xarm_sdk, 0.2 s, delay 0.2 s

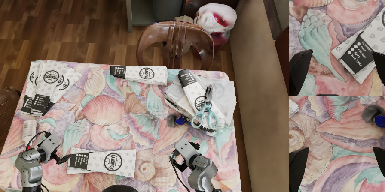R 287 -168 145, 46 43 -78, 72 -69 5, 82. L 265 297 126, 47 -42 -78, -68 -74 -1, 82. Camera 71 -39 1061, 44 3 -90, 8 -100 1
right.set_servo_cartesian([287.1, -168.4, 144.7, 176.5, -38.7, 48.4])
right.set_gripper_position(850)
left.set_servo_cartesian([265.0, 296.9, 125.6, -179.3, -39.2, -43.0])
left.set_gripper_position(850)

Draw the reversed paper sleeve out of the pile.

right.set_servo_cartesian([264.1, -70.4, 110.0, 178.7, -26.2, 70.2])
left.set_servo_cartesian([246.0, 310.1, 94.4, -179.4, -25.4, -65.2])
